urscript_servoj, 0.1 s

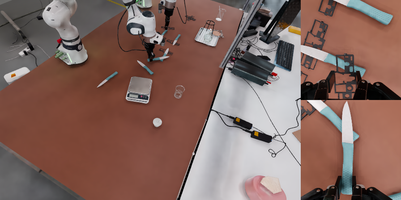R joints 18 23 10 -135 3 165 -24, 468 -259 35, 8 12 -99, 75 -66 -2, 23. L joints -3 23 -37 -132 25 149 97, 396 186 59, -1 -2 -100, -43 90 -2, 44. Camera 866 -1163 848, -21 55 -81, 88 46 8
servoj([0.3206, 0.3959, 0.1751, -2.3585, 0.0485, 2.8820, -0.4165]) # right
rq_move(191) # right
servoj([-0.0477, 0.4053, -0.6448, -2.3008, 0.4301, 2.6026, 1.6847]) # left
rq_move(129) # left

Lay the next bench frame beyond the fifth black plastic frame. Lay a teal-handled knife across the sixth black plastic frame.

servoj([0.1579, 0.3361, 0.3272, -2.4448, 0.0583, 2.9062, -0.7067]) # right
rq_move(254) # right
servoj([-0.1654, 0.4966, -0.6221, -2.1533, 0.5027, 2.5479, 1.6535]) # left
rq_move(241) # left
